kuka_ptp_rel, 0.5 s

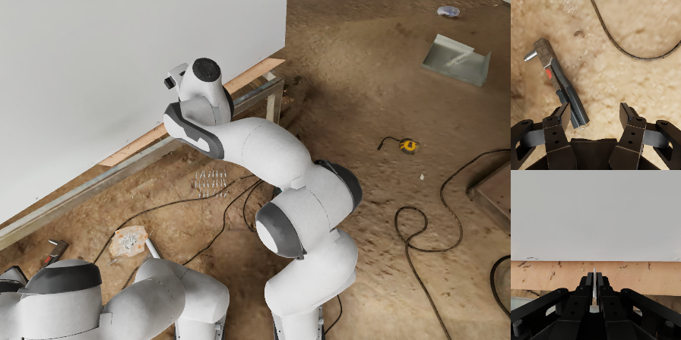R joints 21 0 11 -114 9 145 -60, 572 188 419, 40 35 -85, 65 -76 -1, 4. L joints -23 -23 113 -134 8 146 92, 59 700 152, 29 5 -96, -75 -61 -26, 58. Camera -176 -9 1205, 53 -3 -85, -6 -100 0

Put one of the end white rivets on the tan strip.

R: PTP_REL {A1 0.05, A2 0.07, A3 -0.03, A4 -0.01, A5 -0.01, A6 0.07, A7 0.03}
R: GRIP(0.0)
L: GRIP(58.0)
